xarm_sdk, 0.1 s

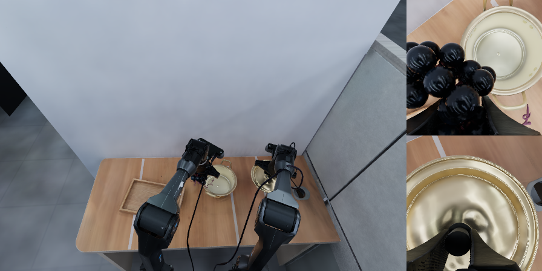R 354 -298 152, 21 -9 -97, -39 -92 0, 22. L 352 3 183, 23 -9 -97, -55 -83 -5, 33. Camera -123 29 952, 66 -3 -75, -2 -100 3
right.set_servo_cartesian([354.0, -298.1, 151.6, 179.9, -13.5, -22.8])
right.set_gripper_position(208)
left.set_servo_cartesian([352.1, 3.3, 182.8, -176.9, -13.7, -34.3])
left.set_gripper_position(311)

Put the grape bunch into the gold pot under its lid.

right.set_servo_cartesian([353.9, -298.0, 151.5, 179.9, -13.6, -22.8])
right.set_gripper_position(0)
left.set_servo_cartesian([359.6, -30.2, 178.9, -178.1, -14.9, -34.0])
left.set_gripper_position(0)
